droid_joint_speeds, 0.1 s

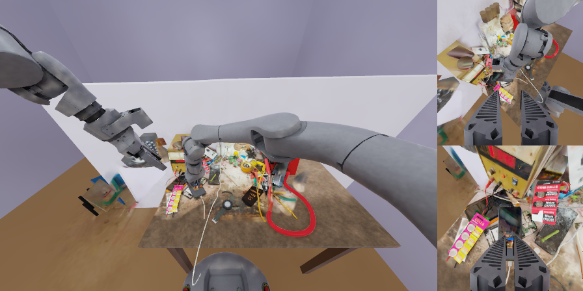R joints 34 10 -110 -52 141 -46 -43, 521 172 51, 21 13 -97, 53 -85 0, 19. L joints -129 88 162 -131 -62 74 -44, 414 261 331, 24 -33 -92, -81 -59 0, 59. Base. Camera 54 26 663, 82 0 -58, -1 -100 -2

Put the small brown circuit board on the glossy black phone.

[0.00, 0.01, -0.01, 0.01, 0.00, 0.00, 0.00, 0.87, 0.00, 0.00, 0.00, 0.00, 0.00, 0.00, 0.00, 0.50, 0.000, 0.000, 0.00]
